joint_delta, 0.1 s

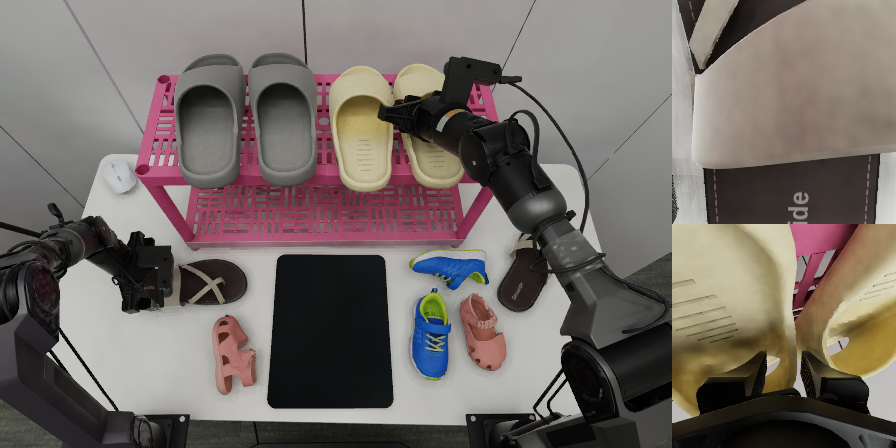R joints 19 98 -90 1 30 21, 485 -131 348, 79 28 -55, -12 94 31, 33. L joints 16 112 -55 -11 40 107, 300 365 28, 1 -12 -99, -99 -14 1, 98. Camera 2 -3 866, 46 -1 -89, 0 -100 1

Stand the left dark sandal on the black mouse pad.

R499497502508502493503 L498521514491460509502
